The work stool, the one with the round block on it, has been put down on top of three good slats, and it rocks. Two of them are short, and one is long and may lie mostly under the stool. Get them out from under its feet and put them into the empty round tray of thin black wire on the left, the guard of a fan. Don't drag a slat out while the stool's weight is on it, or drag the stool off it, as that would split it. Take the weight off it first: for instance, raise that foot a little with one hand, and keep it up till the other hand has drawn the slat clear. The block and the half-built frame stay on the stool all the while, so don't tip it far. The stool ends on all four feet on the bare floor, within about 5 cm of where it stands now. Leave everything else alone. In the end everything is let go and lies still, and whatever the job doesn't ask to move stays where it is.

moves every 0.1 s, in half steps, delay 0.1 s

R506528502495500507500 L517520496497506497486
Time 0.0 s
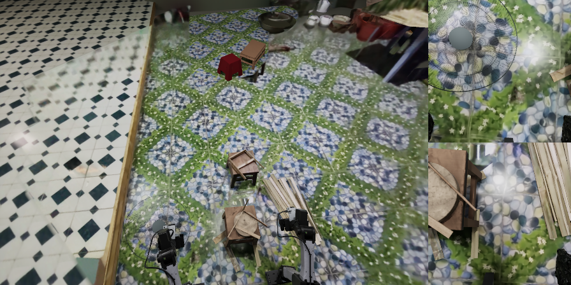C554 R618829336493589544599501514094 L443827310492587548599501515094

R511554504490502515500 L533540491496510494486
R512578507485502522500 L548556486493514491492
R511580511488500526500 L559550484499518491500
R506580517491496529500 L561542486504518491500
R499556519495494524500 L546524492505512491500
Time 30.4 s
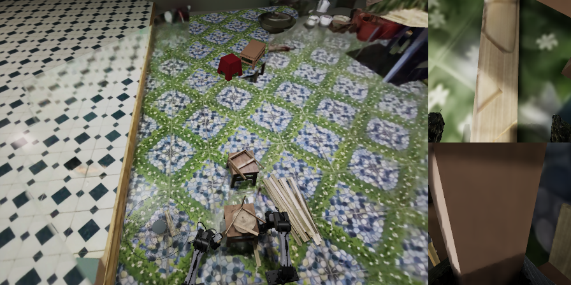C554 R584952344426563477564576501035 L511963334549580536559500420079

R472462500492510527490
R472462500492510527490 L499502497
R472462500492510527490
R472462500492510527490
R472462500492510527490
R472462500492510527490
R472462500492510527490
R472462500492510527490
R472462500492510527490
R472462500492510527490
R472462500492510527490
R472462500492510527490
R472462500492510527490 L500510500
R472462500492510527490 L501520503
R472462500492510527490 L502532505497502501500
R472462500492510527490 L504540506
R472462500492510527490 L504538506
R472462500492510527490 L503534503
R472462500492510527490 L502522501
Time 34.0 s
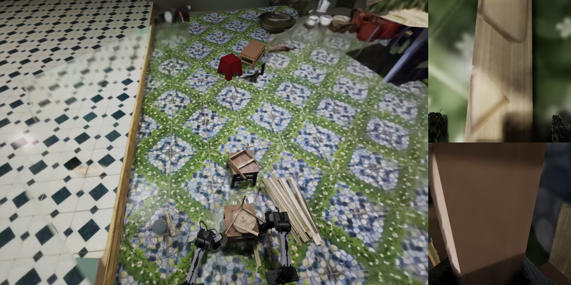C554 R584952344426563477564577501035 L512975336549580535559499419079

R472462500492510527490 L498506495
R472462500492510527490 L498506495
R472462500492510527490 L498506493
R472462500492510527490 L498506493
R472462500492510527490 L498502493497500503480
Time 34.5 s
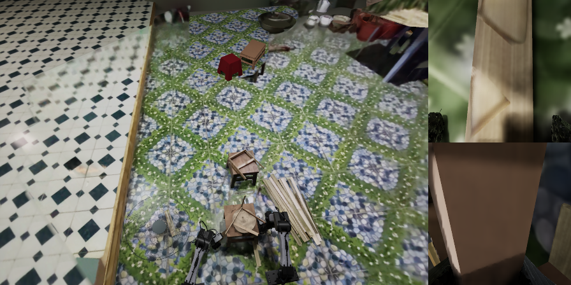C554 R584952344426563477564577501035 L513975337549580535559500419079

R472462500492510527490 L496498492497500503480
R472462500492510527490 L496498492495500502460
R472462500492510527490 L496498492495500502460
R472462500492510527490 L496498492495500502460
R472462500492510527490 L496498492495500502460
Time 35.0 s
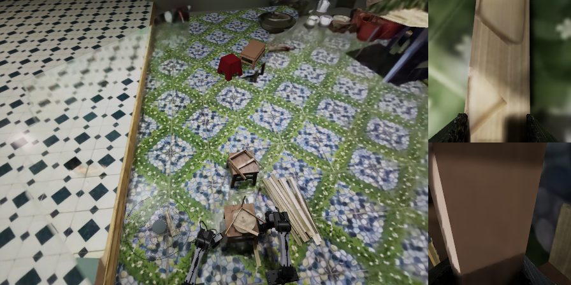C554 R584952344426563477564577501035 L513975337549580535559500419044

R472462500492510527490 L496498492495500502460
R472462500492510527490 L496498492497500503460
R472462500492510527490 L492486493494500504490
R472462500492510527490 L487476489493500508490
R471462502492510527490 L475470482495502507490
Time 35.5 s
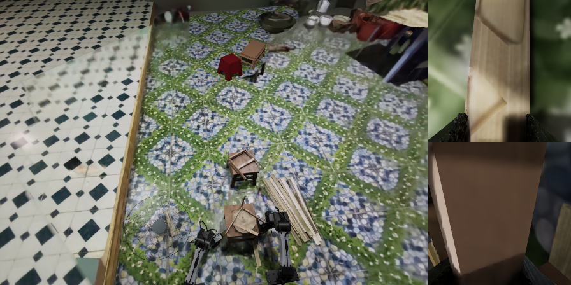C554 R584952344426563477564577501035 L512975336549580535558500419044

R472462500492510527490 L462468477500502506490
R472462500492510527490 L451470477509504504490
R472462500492510527490 L447470482515506499490
R472462500492510527490 L442472485518504498490
R472462500492510527490 L442470489520504499490
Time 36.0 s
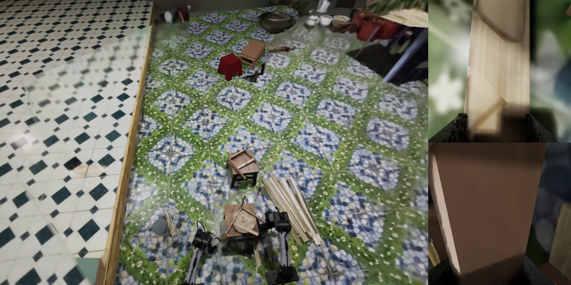C554 R584952344426563477564577501035 L504973325547584528557496418044

R471462502492510527490 L443470492520504497490
R472462500492510527490 L445470492520504497490
R472462500492510527490 L445472492522504498490
R472462500492510527490 L445474492523504496490
R472462500492510527490 L447476489523506496490
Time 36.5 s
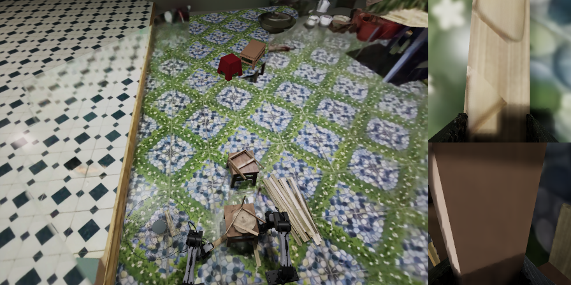C554 R584952344426563477564577501035 L491973315545585528558496419044

R472462500492510527490 L446478484521506495490
R472462500492510527490 L450484473517508494490
R472462500492510527490 L454486463514510492490
R472462500492510527490 L474488479515510493490
R472462500492510527490 L475486476514510492490
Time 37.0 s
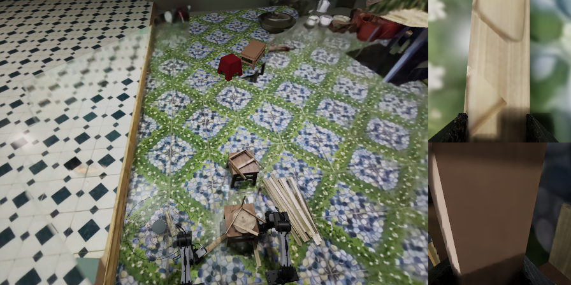C554 R584952344426563477564577501035 L478972306544585529560497420044

R472462500492510527490 L470488467512510492490
R472462500492510527490 L462486454510510491490
R472462500492510527490 L456488447507508492490
R472462500492510527490 L479488460507510492490
R472462500492510527490 L488492463508510490490
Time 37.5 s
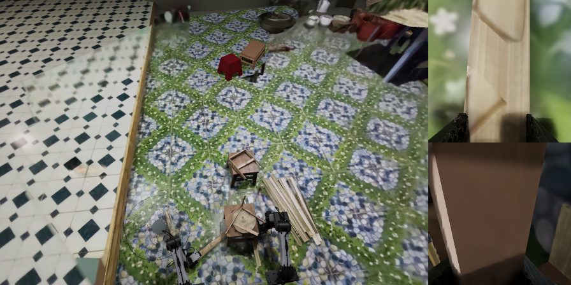C554 R584952344426563477564577501035 L467972299543584532561499421044

R472462500492510527490 L488492470509506488490
R471462502492510527490 L486494469509504488490
R472462500492510527490 L482496478508500490490
R473462503492510527490 L490498488510502491490
R474462501492510527490 L493500495510502491490
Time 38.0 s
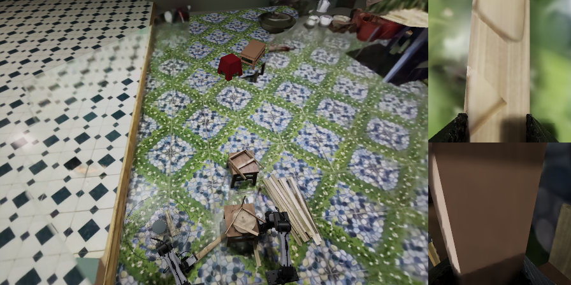C554 R584952344426563477564577501035 L461972293543584532561499421044

R471462502492510527490 L494500500510500491490
R472462500492510527490 L495498502510500491490
R472462500492510527490 L495498502509500488490
R472462500492510527490 L496498500509498488490
R471460502492510527490 L499498502508498490490
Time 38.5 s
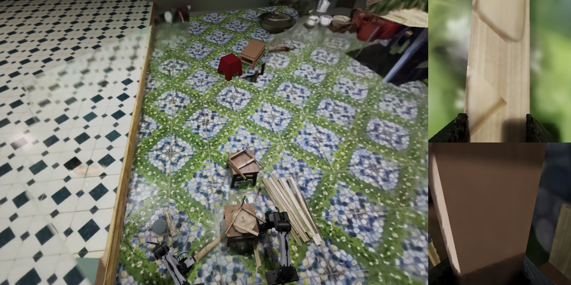C554 R584952344426563477564577501035 L457974292543584534562500421044

R471460502492510527490 L508496501508500490490
R472462500492510527490 L512494502508502490490
R472462500492510527490 L511492506508500490490
R472462500492510527490 L510492508508500490490
R472462500492510527490 L507492509508498490490
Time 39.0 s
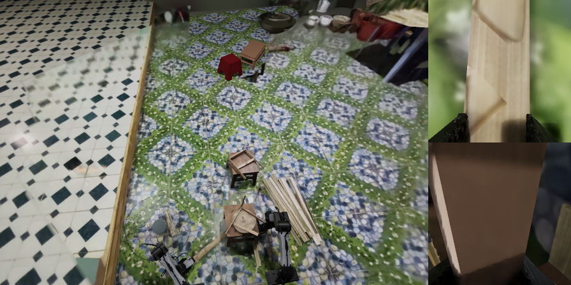C554 R584952344426563477564577501035 L457974291544583534562500421044

R472462500492510527490 L508494507505498491490
R472462500492510527490 L507496505504498495490
R472462500492510527490 L506496502
R472460500492510527490
R472462500492510527490
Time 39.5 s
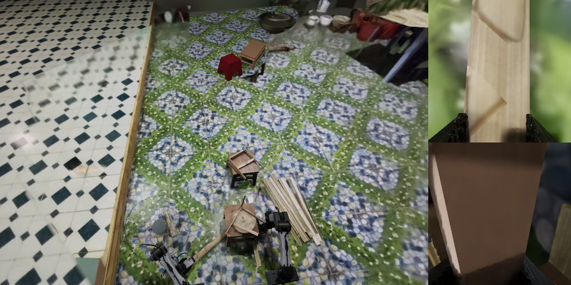C554 R584952344426563477564577501035 L458973292547580537562500422043

R472462500492510527490
R472462500492510527490
R472462500492510527490 L498502499496500505490
R472462500492510527490 L498502499492500510490
R474462501492510527490 L496502499491500514490
R472462500492510527490 L494502498487500517490
R472462500492510527490 L487502500489498517530
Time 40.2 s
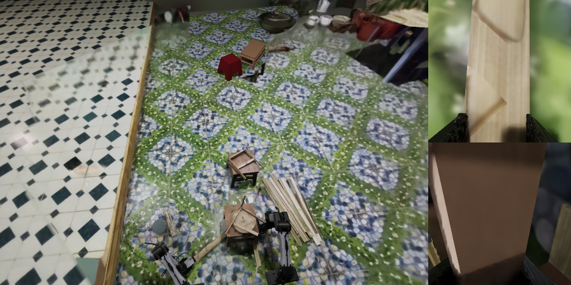C554 R584952344426563477564577501035 L460973292546581535561499421043

R472462500492510527490 L479502505492496516530
R472462500492510527490 L475500510496496516527
R472462500492510527490 L473500509496496516500
R472462500492510527490 L473478509496498516500
R472462500492510527490 L474456507496498518500
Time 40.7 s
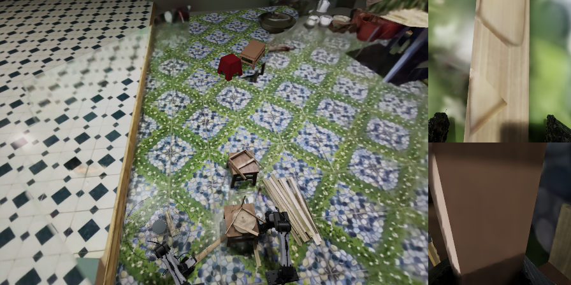C554 R584952344426563477564577501035 L461973291545583532562497421072

R472462500492510527490 L476424512496498518500
R472462500492510527490 L482406513494498517500
R472462500492510527490 L508424524487500518500
R472462500492510527490 L535452532480498520500
R472462500492510527490 L544480531476496519500
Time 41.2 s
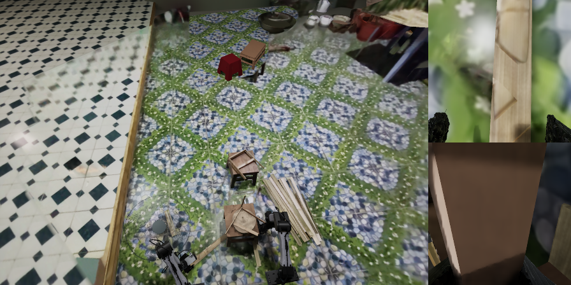C554 R584952344426563477564577501035 L461958295539586532560503420072

R472462500492510527490 L542488531474488524508
R472462500492510527490 L532486540477482532508
R472462500492510527490 L526484546480480535500
R472462500492510527490 L526494555486480537500
R472462500492510527490 L518502556490478537500
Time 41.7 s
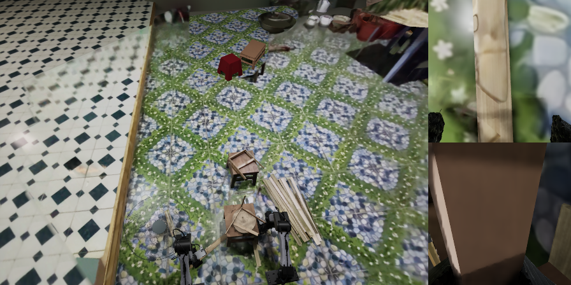C554 R584952344426563477564577501035 L476954300531593518554498416079

R472462500492510527490 L510506553496480535500
R472462500492510527490 L494514538496482528500
R472460500492510527490 L482520530498484523500
R472462500492510527490 L476526523497488518500
R472462500492510527490 L476530512496490516500
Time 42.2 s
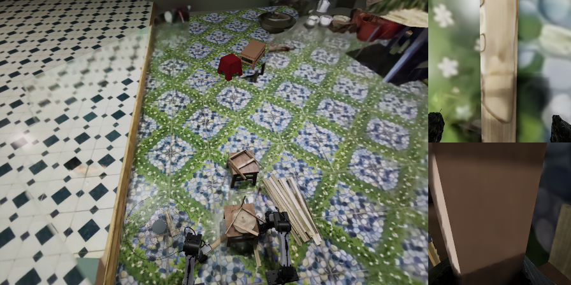C554 R584952344426563477564577501035 L481956307519597515559501419079

R472462500492510527490 L477532504495494513500
R472462500492510527490 L479528505497494514500
R472462500492510527490 L479528509498496512500
R472460500492510527490 L481526512500496513500
R472462500492510527490 L481524512500496513500
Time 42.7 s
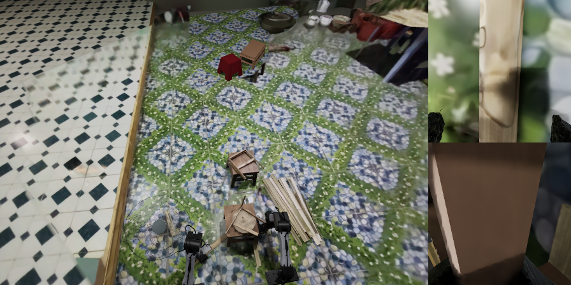C554 R584952344426563477564577501035 L481961306517598512560499420079

R472462500492510527490 L481518510500498513500
R472462500492510527490 L481512512500496511500
R472462500492510527490 L481510512502496511500
R472462500492510527490 L481510510502498511500
R472462500492510527490 L484510509500498511500
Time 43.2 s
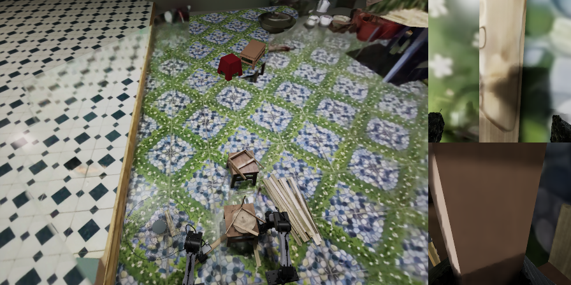C554 R584952344426563477564577501035 L480962306517598512560499420079

R472462500492510527490 L484508509501498509500
R472462500492510527490 L489504507502498507500
R472462500492510527490 L493502502
R472462500492510527490 L496502499
R472462500492510527490
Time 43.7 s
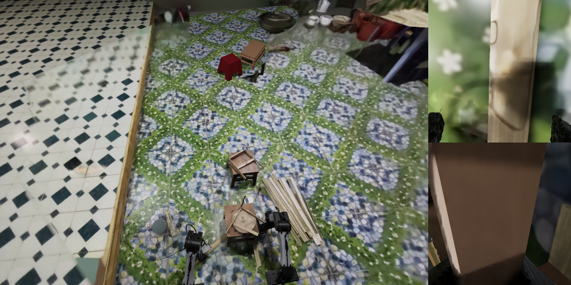C554 R584952344426563477564577501035 L478963308512598513561503421079

R472462500492510527490
R472462500492510527490
R472462500492510527490
R472462500492510527490 L503508497498500499500
R472460500492510527490 L504518495496502500500
R472462500492510527490 L507530492494502500500
R472462500492510527490 L509536493491502501500
R472462500492510527490 L510534491491502501500
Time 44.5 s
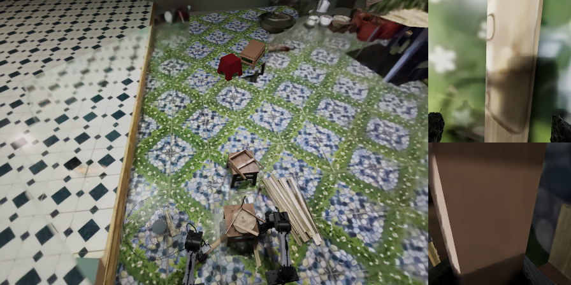C554 R584951344426563477564577501035 L478967307511599510561501421079

R472462500492510527490 L510530491491502501500
R472462500492510527490 L507518492494502500500
R472462500492510527490 L505516493
R472462500492510527490 L503514493
R472462500492510527490 L505516493
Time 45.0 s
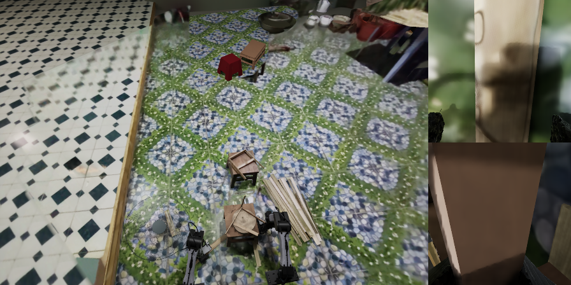C554 R584951344426563477564577502035 L479972306511599507561499421079

R472462500492510527490 L504516495
R472462500492510527490 L506514502
R472462500492510527490 L505512504
R472462500492510527490 L506510507
R472462500492510527490 L506510507
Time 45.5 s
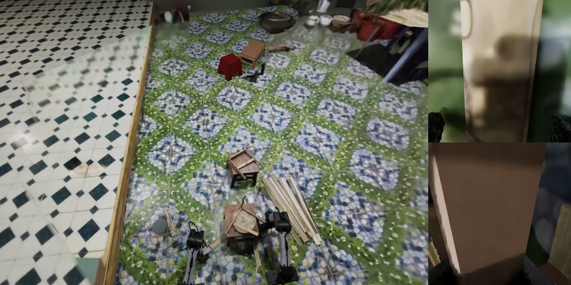C554 R584951344426563477564577502035 L479975304511599504561497421079

R472462500492510527490 L505506508
R472462500492510527490 L507504509
R472462500492510527490 L507504509
R472462500492510527490 L507504509
R472462500492510527490 L507504509
R472462500492510527490 L507504509
R472462500492510527490 L505504508
R472462500492510527490 L506504507
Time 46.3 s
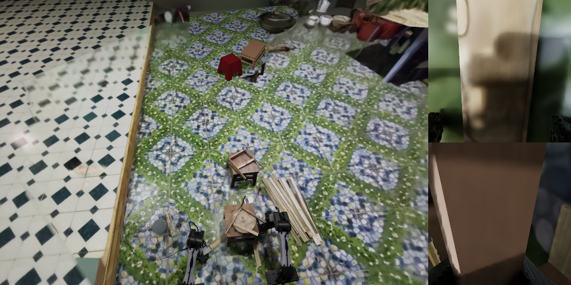C554 R584951344426563477564577502035 L479975304510599504561497421079

R472462500492510527490 L506504507
R472462500492510527490 L506500507503502499480
R472462500492510527490 L506496507503502499480
R472462500492510527490 L507496505503502499460
R472462500492510527490 L506496500501502498460
R472462500492510527490 L504496500501502498460
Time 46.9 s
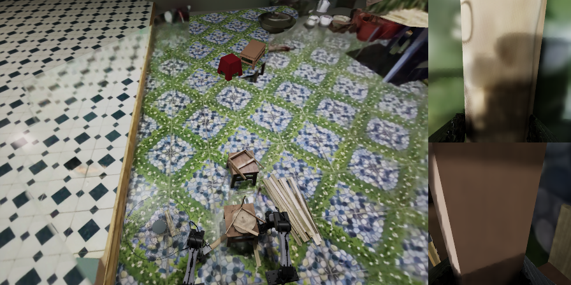C554 R584951344426563477564577502035 L479975305510599505561498421045

R472462500492510527490 L504496501501500498460
R472462500492510527490 L504496501501500498460
R472462500492510527490 L505496504503500499460
R472462500492510527490 L501484503500500500490
R472462500492510527490 L499472504499500504490
R472462500492510527490 L472472496
R472462500492510527490 L445472488
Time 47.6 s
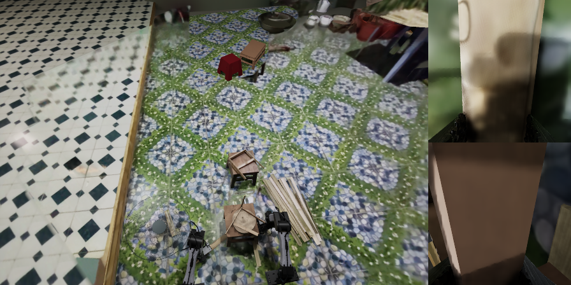C554 R584951344426563477564577502035 L479975305510599505561498421043

R472462500492512527490 L423476482
R472462500492512527490 L408478485
R472460500492512527490 L435480497504508501490
R472462500492510527490 L441470504508512501490
R472462500492510527490 L437458504508514501490
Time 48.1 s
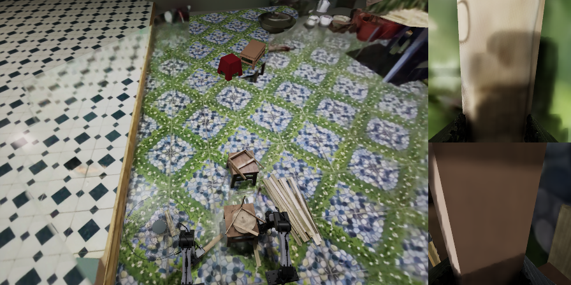C554 R584951345426563477564577502035 L466974298509600501565495424043

R472462500492510527490 L447458504508512501490
R472462500492512527490 L453424510509508499490
R472460500492510527490 L467394513510510497490
R472462500492510527490 L459370525506500496490
R472462500492510527490 L441372538504486495490
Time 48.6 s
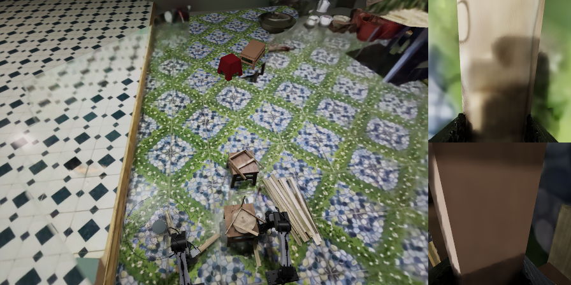C554 R584951345426563477564577502035 L456962299508599506564500423043

R472462500492510527490 L437402538498478493490
R472462500492510527490 L443428532495478492490
R472462500492510527490 L451442529493478491490
R472462500492510527490 L468456516493484491490
R472462500492510527490 L463458525495480492490
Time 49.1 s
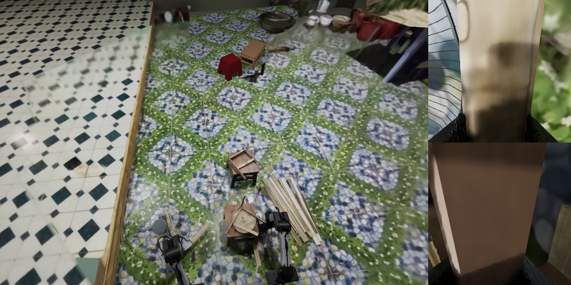C554 R584951345426563477564577502035 L443947308506599510574502433043

R472462500492510527490 L452458537498476493490
R472462500492510527490 L437454553500472494490
R472462500492510527490 L447460544502476494490
R472462500492510527490 L451468539500476494490
R472462500492510527490 L453478534497476490490
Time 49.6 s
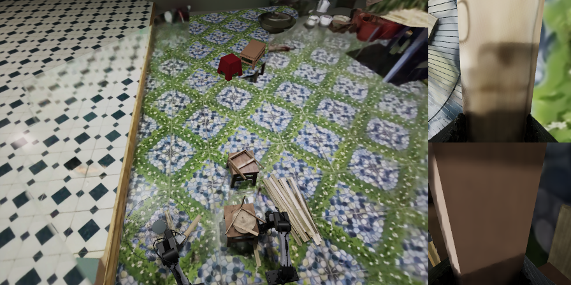C554 R584951345426563477564577502035 L432942317504599511583502444043

R472462500492510527490 L441482542496472492490
R472460500492510527490 L451488533498476493490
R472462500492510527490 L454496526497476490490
R472462500492510527490 L453502523493476489490
R472462500492510527490 L439506537495472490490
